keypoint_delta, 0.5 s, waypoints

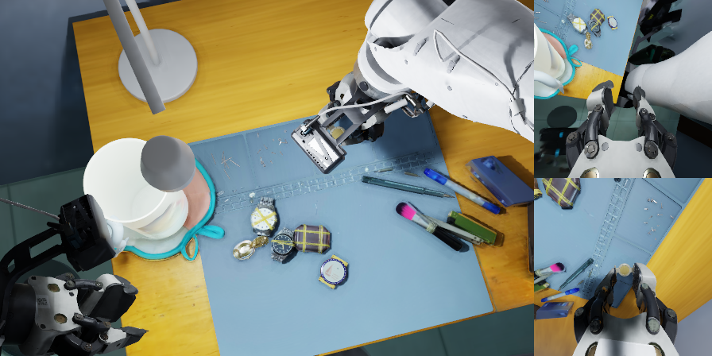R 108 766 258, -24 96 -17, -65 -3 76, 29. L -152 608 -12, 71 70 -6, 44 -51 -74, 31. Camera 826, 0 97 24, 100 0 0

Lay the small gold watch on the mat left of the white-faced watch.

R423513409437479496468481483 L500500500498502503502498497
